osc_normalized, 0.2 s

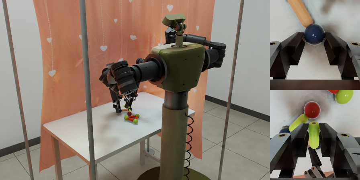R 434 18 77, 16 19 -97, -16 97 16, 16. L 510 53 30, -4 -19 -98, -65 75 -11, 33. Camera -988 1149 863, 72 -60 -34, -64 -77 0

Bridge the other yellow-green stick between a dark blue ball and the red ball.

[-0.002, 0.006, -0.002, -0.001, 0.001, -0.003, 0.94, 0.000, 0.000, 0.000, 0.000, 0.000, 0.000, 0.42]
